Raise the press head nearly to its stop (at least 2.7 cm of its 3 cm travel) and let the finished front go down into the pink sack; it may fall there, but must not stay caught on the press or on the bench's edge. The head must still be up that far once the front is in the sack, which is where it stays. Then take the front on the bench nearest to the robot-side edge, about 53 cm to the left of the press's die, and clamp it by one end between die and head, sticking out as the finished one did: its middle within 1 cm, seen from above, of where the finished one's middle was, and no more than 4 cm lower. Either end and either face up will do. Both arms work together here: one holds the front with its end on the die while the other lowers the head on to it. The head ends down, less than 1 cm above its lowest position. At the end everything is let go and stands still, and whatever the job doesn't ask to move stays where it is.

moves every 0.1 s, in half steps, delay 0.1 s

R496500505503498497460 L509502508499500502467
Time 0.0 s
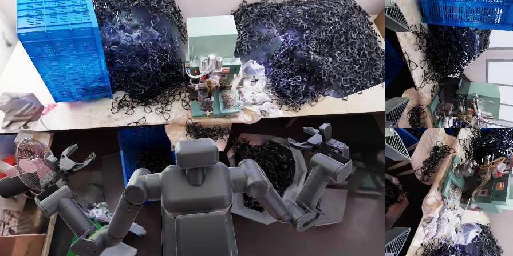C561 R634750379456558569584499554108e612752278 L363751361539526588592498460109e405747252

R491502511505498497460 L520502514496498502467
R487504513507496495460 L526506516494500501471
R486502514507496495460e499488479 L526506516496500502486
R486502514507496495465e502484476 L526504519496498502500
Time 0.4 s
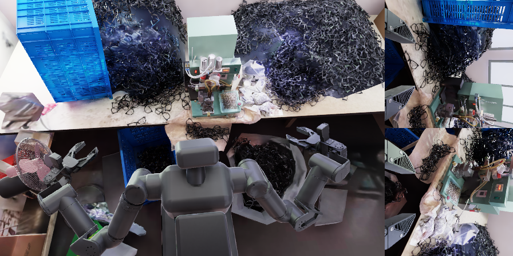C561 R632750381456556570583495556067e611753278 L366752364538528588592498461077e405747251

R488506508504496495475 L527504517494500501500
R488504511507496495487 L527504517494500501500
R490504510505496497500 L521504515
R488504511505496497500e499496492 L524502515496500502500
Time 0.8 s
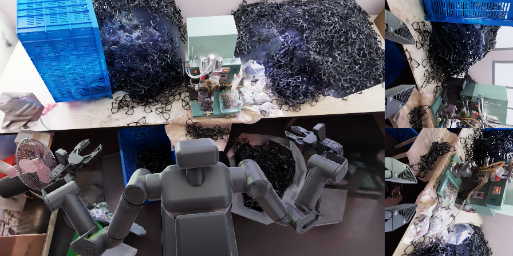C561 R630751383456555571581490557039e610752276 L371752367537531588592498462075e406747251

R489502514507496495500e498496490 L524504515
R487506510504496495500 L529504516496500502500
R485506511505496497500 L526506516
R487504513507496495500 L527504517496500502500
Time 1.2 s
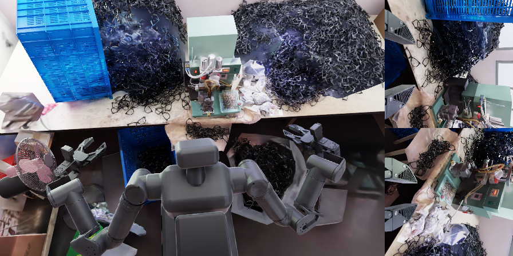C561 R628751386456553573579485559038e610752275 L375753370536534587593498463075e406747250

R487502513507496495500 L527504517494500501500
R486502514507496495500 L529502518496500502500
R488502511505498497500 L523502513
R488502511505498497500 L523504513496500502500
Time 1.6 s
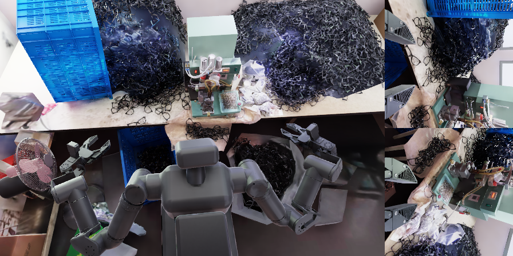C561 R626752388456551574577480560038e608754275 L380754374535537586593498463075e406747251

R487502513507496495500 L523504516
R486502514507496495500 L529502518496500502500
R489502514507496495500 L529502518494500501500
R486502514507496495500 L529502518496500502500
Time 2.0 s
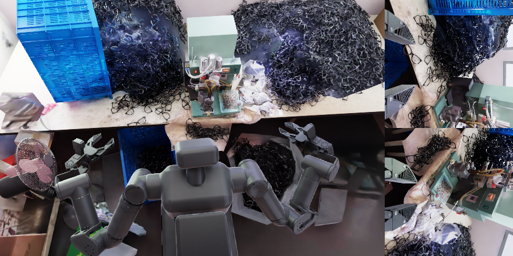C561 R623752391456550575575474561038e607755275 L384755377533540585594498465075e405747251

R487504513507496495500 L526502519496500502500
R487504513507496495500 L527502517496500502500
R490502512505496497500 L523500516
R490502512507496498500 L524502515497500500500
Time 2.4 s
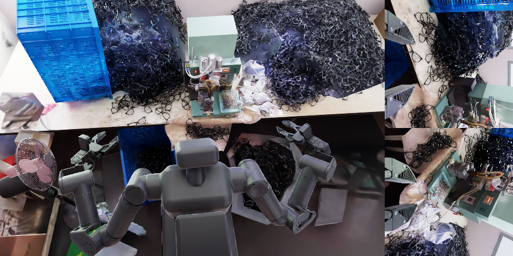C561 R621753393456548576572469562038e606756276 L389756380532543585594498466075e403747253

R490502512507498498500 L526504516494500501500
R489504514505498497500 L529502518496500502500
R486502514507496495500 L526500519496500502500
R486502514507496495500 L527502517496500502500
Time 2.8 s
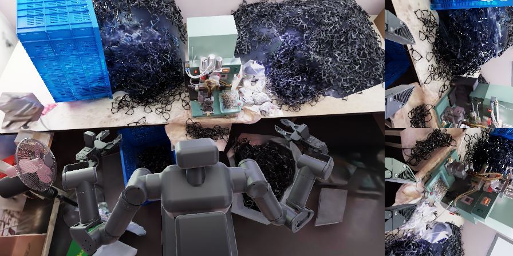C561 R619753395455546577570464562038e605758277 L393757383531546583594498467075e401747256

R489504514507496495500 L526502519497500503500
R489504514507496495500 L529502518496500502500
R491502511505498497500 L524500515
R491502511505498497500 L524500515497500500500
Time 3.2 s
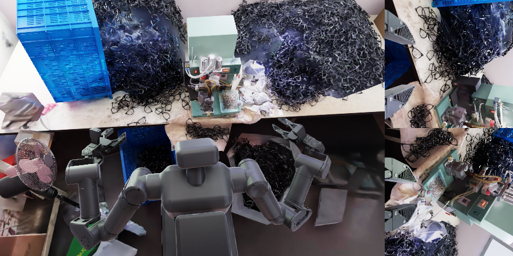C561 R617753398455544578567459562038e604759278 L398757387529549582595498467075e399748260

R488502511505496497500 L523504516496500502500
R487504513507496498500 L529500518496500502500
R489504514508496496500 L527500517496500502500
R489504514507496495500 L528500520497500503500
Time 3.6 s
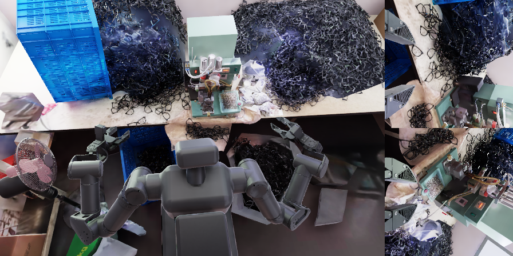C561 R615754400454542579564454562038e603760279 L403758390528551581595497469075e396749264

R489502514505496497500 L526502519497500503500
R487502515505496497500 L529502518496500502500
R490502512505498497500 L521500515
R490502512507498495500 L524498515497502500500e482490522
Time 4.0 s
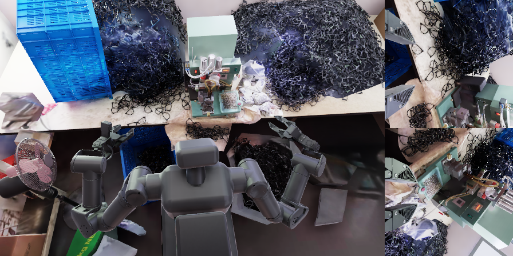C561 R612754403454540579561450561038e602761280 L407759393527554580595498470075e394751271

R490502512507496495500 L524502515496500502500e478486521
R487504513505496497500 L523504516
R489504514505496497500 L526504516496500502500
R487502515508496496500 L527502517496498502500
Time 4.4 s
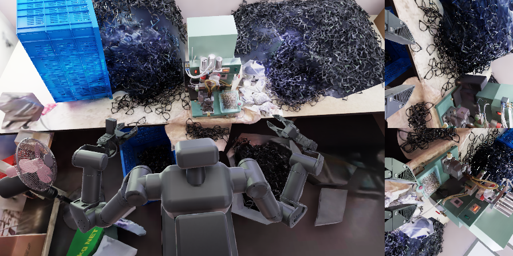C561 R610755405453538580558445560038e602762281 L412760396526556579595498470075e391749275

R489502514508496496500 L526500519496500502500e471472523
R487502513507496495500 L526500519e464456512
R490502512505498497500 L515508513496498502500
R490502512505498497500 L521508509494498501500
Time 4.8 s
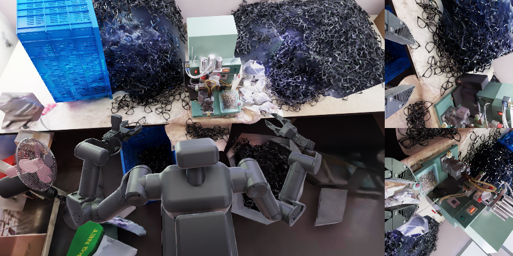C561 R608755407452536580554440559038e601763283 L417760400524558578596499471075e386745281

R490504512505496497500 L525504513e476470519
R489504514505496497500 L526504516496500502500e473462517
R487502515507496495500 L525510510493500502500
R486502514507496495500 L525506513
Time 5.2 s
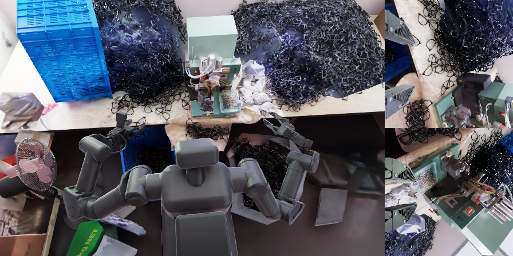C561 R606756410451534581551437558038e601763284 L422761402523561576596498472075e382741284

R489502514507496495500 L526504516497498503500
R489502514507496495500 L527504514
R490502512505498497500 L522502511497500500500
R488502511505498497500 L522504511
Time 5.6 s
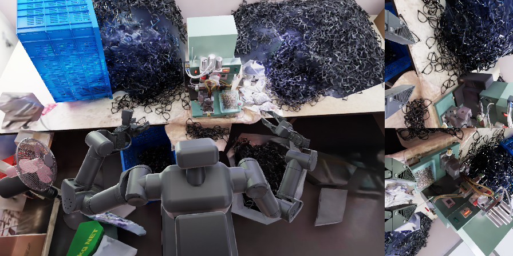C561 R604756412450532581547432556038e601764286 L427761405521562575596499473075e379736290

R487502513505496497500 L524504512496498502500
R489502514508496496500 L528506513e482458529
R489502514508496496500 L525504513
R489502514505496497500 L525506510496500502500
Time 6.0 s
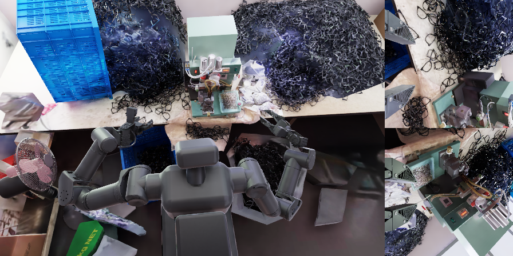C561 R602756415449530581544428554038e601765288 L431762408520564574597499474075e376730295

R489502514507496495500 L528504510
R487500515507496495500 L525504513496498502500
R490502512505498497500 L521504509
R490500512505498497500 L518502510
